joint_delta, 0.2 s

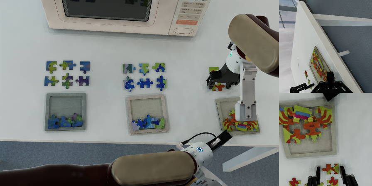R joints 92 27 -130 -50 -37 -58 20, 536 -294 15, 0 0 -100, -5 100 0, 45. L joints -48 -5 93 -72 34 26 -22, 382 -302 13, 43 -69 -58, -37 45 -81, 0. Camera 168 12 892, 36 -8 -93, -1 -100 8

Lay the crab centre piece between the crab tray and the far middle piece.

R516508500484511494514498
